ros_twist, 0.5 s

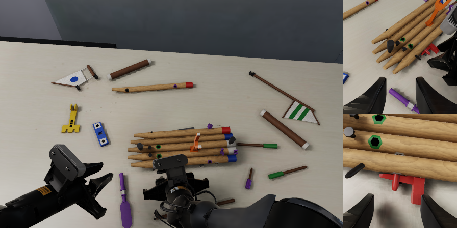R 248 -7 24, 63 19 -75, 28 -96 -1, 49. L 197 149 153, 66 -50 -56, -61 -80 0, 30. Camera -8 -31 734, 55 6 -83, 10 -99 0

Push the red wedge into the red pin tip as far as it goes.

right_twist: {linear: {x: 0.003, y: -0.003, z: 0.002}, angular: {x: 0.00, y: -0.02, z: -0.01}}
right_gripper: {position: 0.000}
left_twist: {linear: {x: 0.000, y: 0.000, z: 0.000}, angular: {x: 0.00, y: 0.00, z: 0.00}}
left_gripper: {position: 0.030}
